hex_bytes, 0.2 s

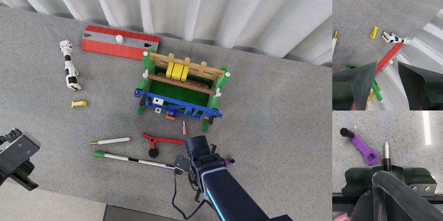R 139 753 -51, 21 97 -9, -37 0 -93, 16. L -330 510 38, -1 75 66, -56 -55 62, 33. Camera 768, 1 98 21, 100 -1 0

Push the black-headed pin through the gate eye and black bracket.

800800800800800800FFF8008008008008008009B2
